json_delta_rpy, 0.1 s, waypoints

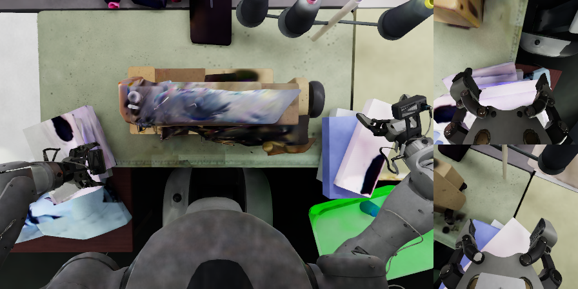R 358 -455 200, 75 29 -60, 37 -93 2, 121. L 181 381 128, 8 -40 -91, -98 -17 -1, 121. Camera 298 -2 938, -7 1 -100, -1 -100 -1

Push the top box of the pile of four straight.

{"left": {"position": {"x": -4.6, "y": 5.1, "z": -0.1}, "rotation": {"roll": 0.0, "pitch": 0.5, "yaw": -1.6}}}
